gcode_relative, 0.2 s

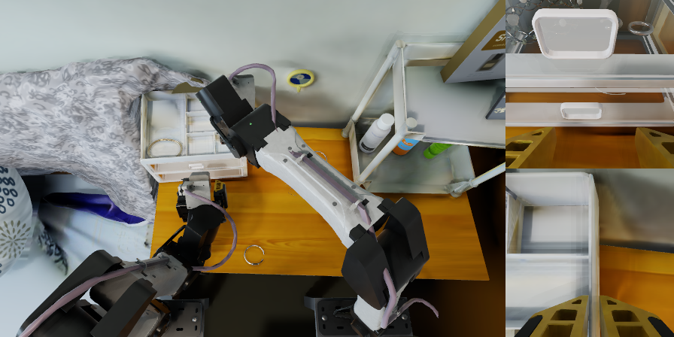R 410 36 169, 58 4 -82, 7 -100 0, 6. L 299 131 51, 90 2 -44, 5 -100 4, 54. Camera 68 13 807, 34 0 -94, -1 -100 0

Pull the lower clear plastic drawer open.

T1 G91 G1 X0.0 Y0.0 Z-0.4 A0.0 B0.0 C0.0 S0.0
T2 G91 G1 X12.3 Y0.5 Z0.6 A-0.1 B0.4 C-0.3 S53.8
